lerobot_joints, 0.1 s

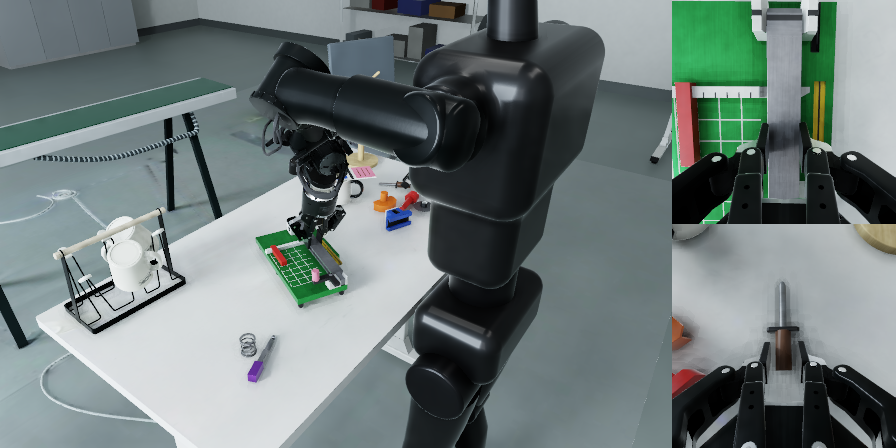R joints 66 -47 -50 63 113 15 -16, 379 -433 20, 51 17 -84, 33 -95 0, 29. L joints -92 -2 35 -75 28 -15 30, 371 24 56, 26 -14 -96, -46 -89 0, 26. Camera -257 801 704, 50 -69 -52, -81 -59 0
{"right_j1.pos": 66.1, "right_j2.pos": -46.5, "right_j3.pos": -50.2, "right_j4.pos": 63.4, "right_j5.pos": 112.9, "right_j6.pos": 14.7, "right_j7.pos": -16.5, "right_grip.pos": 34, "left_j1.pos": -92.1, "left_j2.pos": -1.9, "left_j3.pos": 35.1, "left_j4.pos": -74.7, "left_j5.pos": 28.1, "left_j6.pos": -15.2, "left_j7.pos": 29.6, "left_grip.pos": 30}

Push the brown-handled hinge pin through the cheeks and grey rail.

{"right_j1.pos": 65.2, "right_j2.pos": -46.9, "right_j3.pos": -49.9, "right_j4.pos": 63.9, "right_j5.pos": 112.9, "right_j6.pos": 16.0, "right_j7.pos": -15.9, "right_grip.pos": 30, "left_j1.pos": -92.1, "left_j2.pos": -1.9, "left_j3.pos": 35.1, "left_j4.pos": -74.7, "left_j5.pos": 28.1, "left_j6.pos": -15.2, "left_j7.pos": 29.6, "left_grip.pos": 0}
